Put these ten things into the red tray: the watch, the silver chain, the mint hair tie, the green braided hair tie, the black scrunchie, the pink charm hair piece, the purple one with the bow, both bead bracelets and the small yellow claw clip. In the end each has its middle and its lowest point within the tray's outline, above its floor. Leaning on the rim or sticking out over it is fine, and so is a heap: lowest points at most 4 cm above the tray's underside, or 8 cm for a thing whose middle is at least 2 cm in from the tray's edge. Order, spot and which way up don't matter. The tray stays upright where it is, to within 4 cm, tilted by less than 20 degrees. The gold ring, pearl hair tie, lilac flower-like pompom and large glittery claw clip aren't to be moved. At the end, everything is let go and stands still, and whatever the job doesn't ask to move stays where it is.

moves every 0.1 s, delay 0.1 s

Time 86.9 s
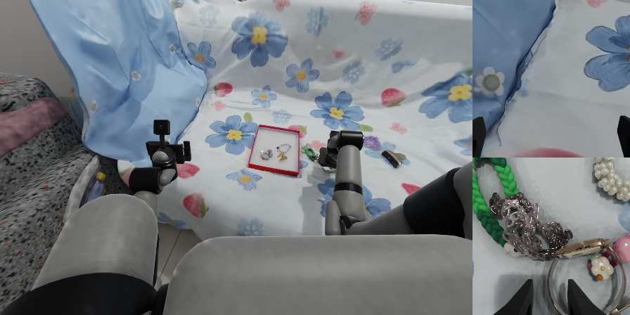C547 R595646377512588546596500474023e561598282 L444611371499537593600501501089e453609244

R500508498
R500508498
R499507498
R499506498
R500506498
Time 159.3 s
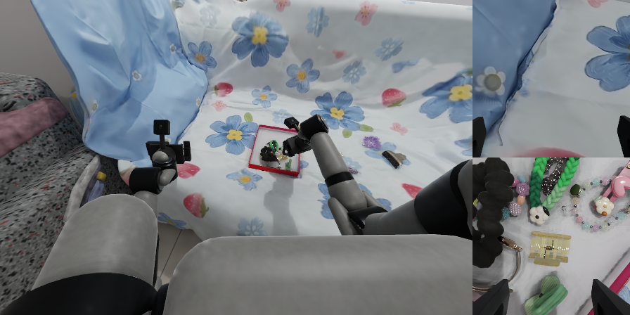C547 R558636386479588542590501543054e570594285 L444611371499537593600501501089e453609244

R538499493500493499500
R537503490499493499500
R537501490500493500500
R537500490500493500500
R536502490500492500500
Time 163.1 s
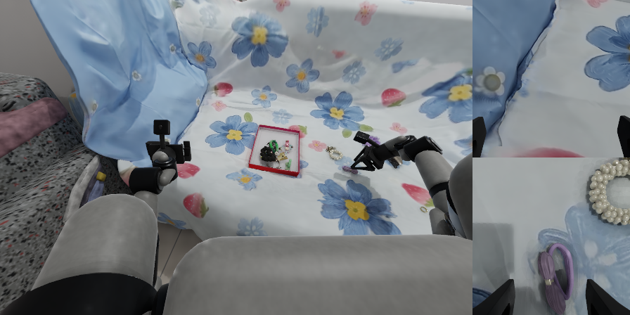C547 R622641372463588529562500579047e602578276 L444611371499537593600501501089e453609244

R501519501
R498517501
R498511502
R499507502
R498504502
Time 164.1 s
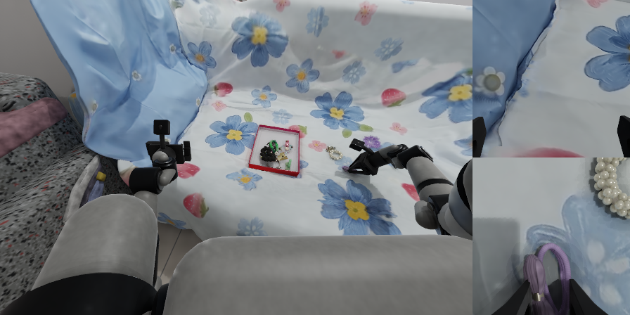C547 R622651373463588529561500579024e598576283 L444611371499537593600501501089e453609244

R500500499500500500478
R500500499500500500478
R501487500
R501475500
R503469497
R504470495
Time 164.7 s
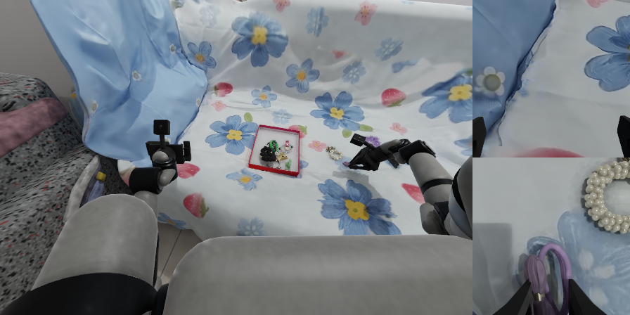C547 R621644375463588531561498579023e600577280 L444611371499537593600501501089e453609244

R502485494
R502497495
R500502496
R500502496
R500501497
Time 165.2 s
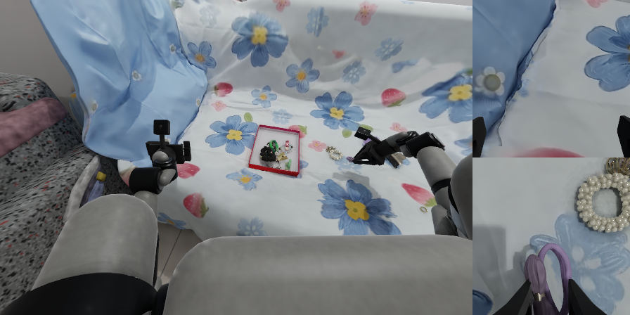C547 R622638374463588531561498579023e603576277 L444611371499537593600501501089e453609244

R500501497
R501501497
R501500498
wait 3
R496491502
R492482504500502500490
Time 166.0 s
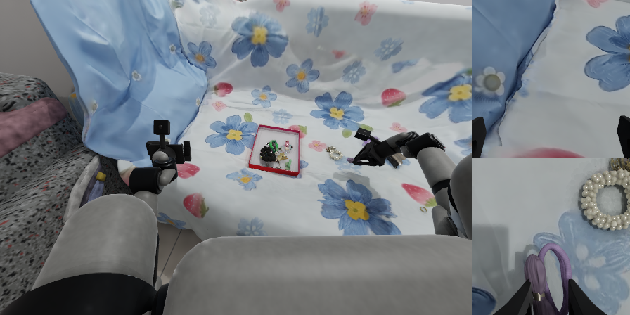C547 R622638373463588529561499579023e603577276 L444611371499537593600501501089e453609244

R480482511501503500490
R472488515502505500490
R467496516501505501490
R462503516501505501490
R463501518501506500490
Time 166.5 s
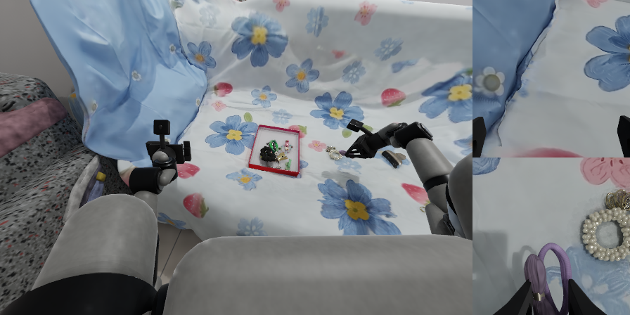C547 R611633378464588532568500573023e601579276 L444611371499537593600501501089e453609244

R465496520502505500490
R464495521503505501490
R465494522503506500490
R464495521502505500490
R463494521502505500490
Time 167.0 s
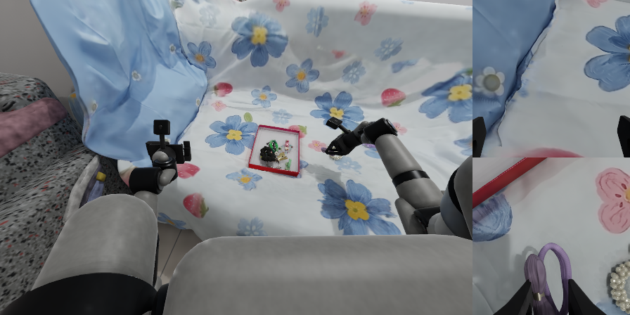C547 R595635385467587536576501565023e594582281 L444611371499537593600501501089e453609244

R464493521503506500490
R464494521503505500490
R463496520502505500490
R464495520502506500490
R464494520502506501490
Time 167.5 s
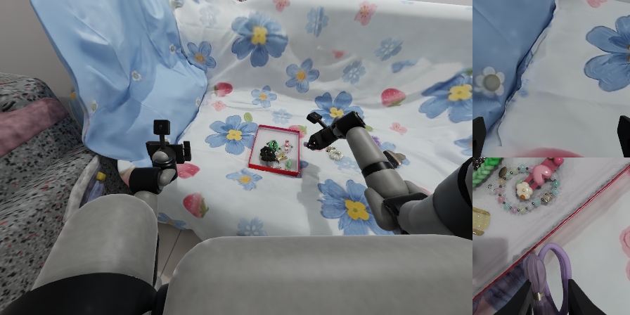C547 R578634393471587541582501557023e583584288 L444611371499537593600501501089e453609244

R463495520502505501490
R463495520502505500490
R462494520502506500490
R463497520503505500490
R463501519503505500490
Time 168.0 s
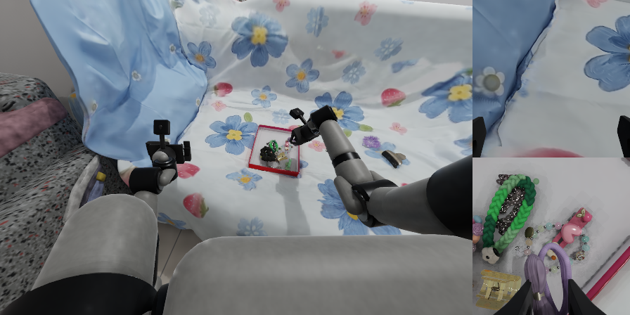C547 R561635401475586545588501547023e570583295 L444611371499537593600501501089e453609244

R474513515502504500490
R480519512502502500490e481488511
R489512507
R495504505
R499502507
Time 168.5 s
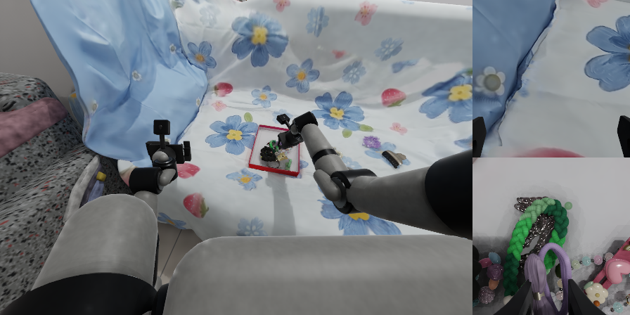C547 R552644405477586546590501543023e560580300 L444611371499537593600501501089e453609244

R498501505502500500514
R498498503501500500514
R498494504501500499513
R498494504
R498494505
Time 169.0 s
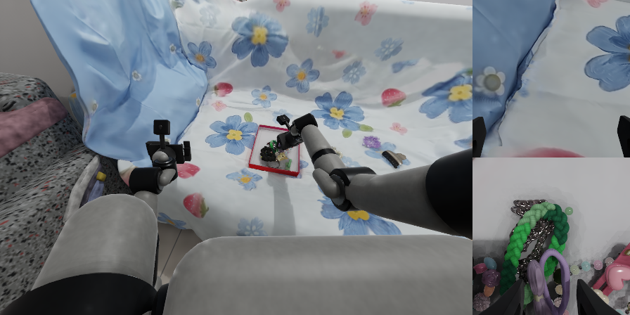C547 R552646405477585546591502542035e559579301 L444611371499537593600501501089e453609244

R499495504
R499495503
R500488501
R501482498
R502478496
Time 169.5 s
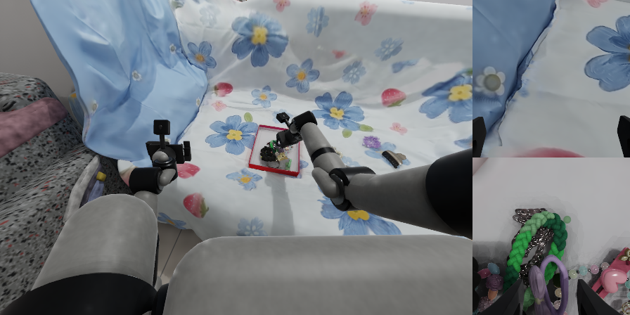C547 R551641407478585548591500542035e559579301 L444611371499537593600501501089e453609244

R504481492
R504493492
R502501496
R500504496
R500504496
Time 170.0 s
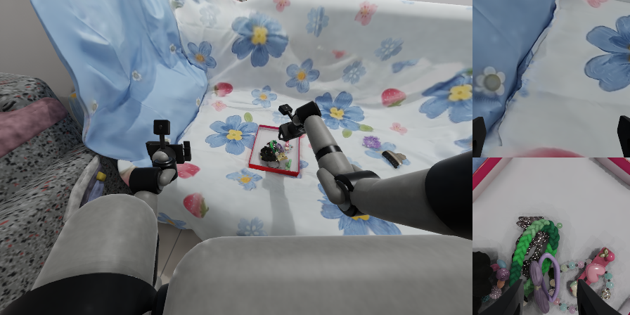C547 R552633406478584549591499542035e562581299 L444611371499537593600501501089e453609244

R499504497
R499504497
R499501498
R499501498
R500501499
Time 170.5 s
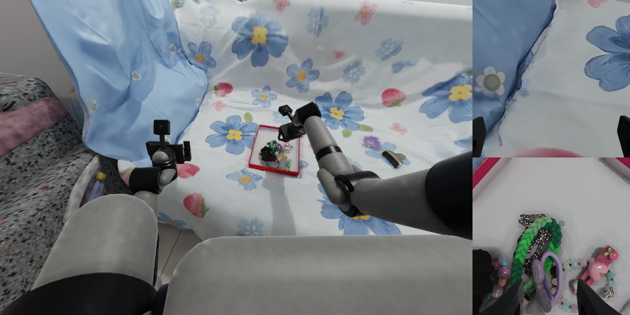C547 R552634406478585548591500542035e562581299 L444611371499537593600501501089e453609244

hold
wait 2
R500488500
R500478500
R500468496503503501507
R499463493504505501507
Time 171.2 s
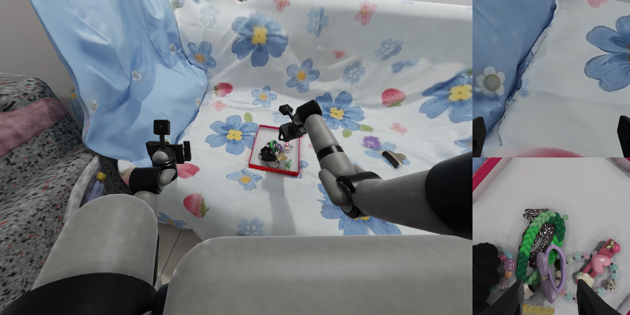C547 R552630404478585548591501541037e563582298 L444611371499537593600501501089e453609244

R497468484505508501517
R497478476505512502515
R498486472506513502524
R496490475505512502518
R497492480504510501510
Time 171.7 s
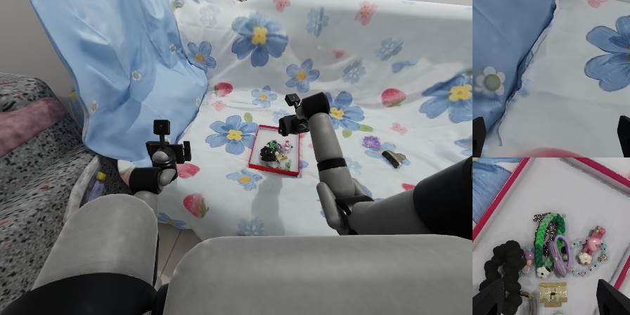C547 R551615395484579559597500526066e561592290 L444611371499537593600501501089e453609244

R496492484504508501518
R497492487504507500517
R498493489503506500509
R498495491502505501500
R501495493502505500500
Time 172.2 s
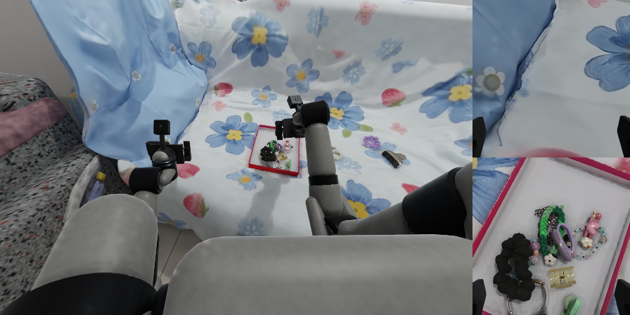C547 R549612388490575565599500514087e554598283 L444611371499537593600501501089e453609244

R500495493502504500500
R499495493502504500500
R501496496501503500500
R500497496
R501496496501503500500
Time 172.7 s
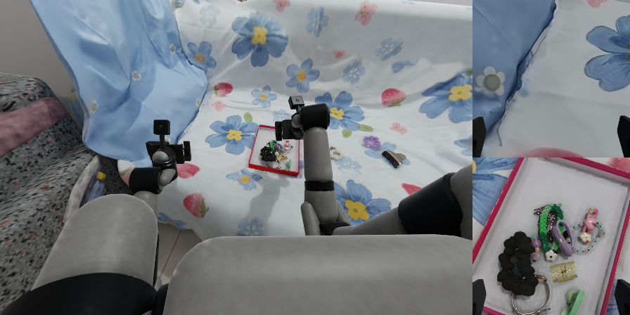C547 R549611385493573568600501509087e550600280 L444611371499537593600501501089e453609244

R501496497
R501498499
R501498500
R502497500
R502497500
R502498500
R501498500
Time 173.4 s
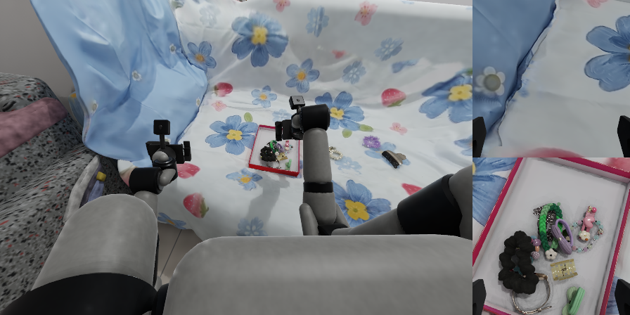C547 R549610384494573568600501507087e549601279 L444611371499537593600501501089e453609244

hold
hold
hold
hold
hold
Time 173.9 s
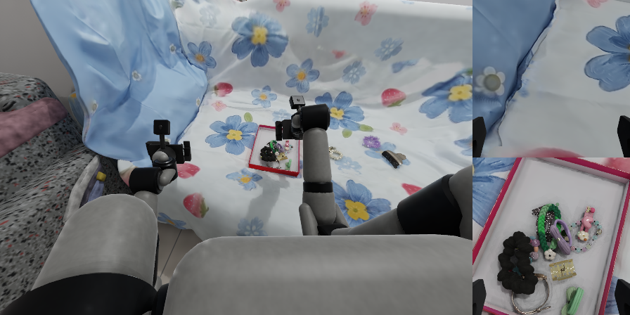C547 R549610384495573568600501507087e549601279 L444611371499537593600501501089e453609244

hold
hold
hold
hold
hold
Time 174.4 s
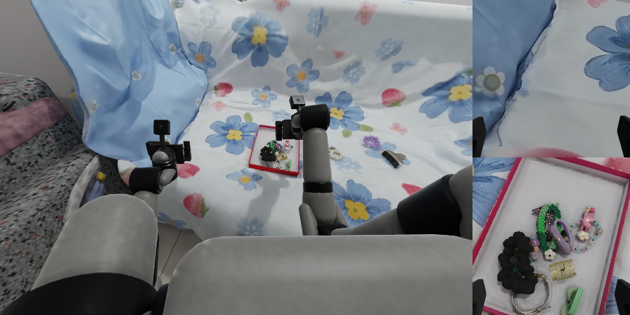C547 R549610384495573568600501507087e549601279 L444611371499537593600501501089e453609244

hold
hold
hold
hold
hold
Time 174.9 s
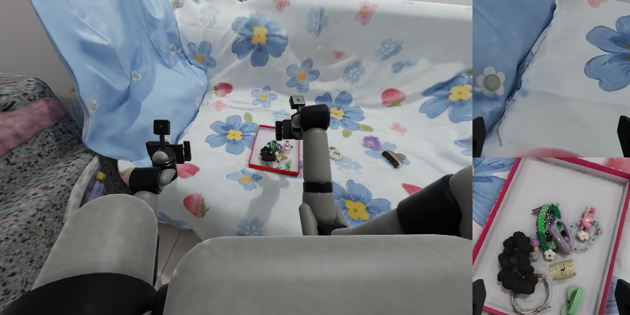C547 R549610384495573568600501507087e549601279 L444611371499537593600501501089e453609244

done
